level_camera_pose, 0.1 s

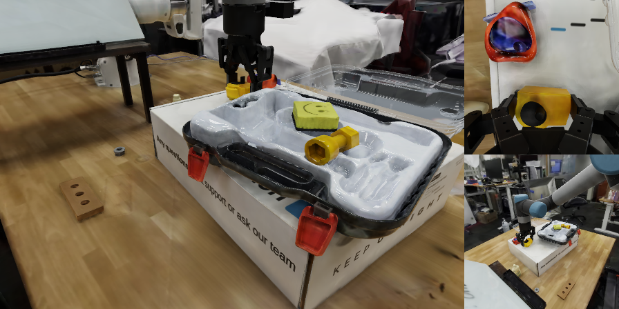R 21 198 590, 0 100 0, 60 0 -80, 65. Camera 331, 0 51 86, 100 1 0
R505549397500600500560500420065

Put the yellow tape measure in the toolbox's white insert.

R507542395500600500560500420025
